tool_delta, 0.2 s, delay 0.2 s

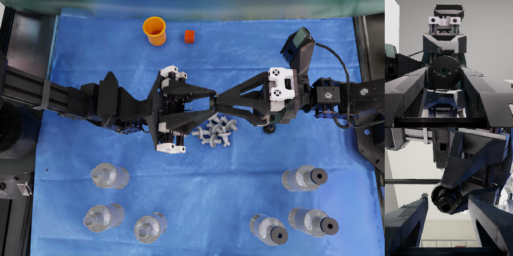R 34 423 148, -100 -1 1, -1 100 0, 37. L 13 425 147, 85 -53 -1, -2 0 -100, 26. Camera 680, -3 97 24, 100 4 0

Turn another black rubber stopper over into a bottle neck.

R502506474496500499501 L508503485500497500474
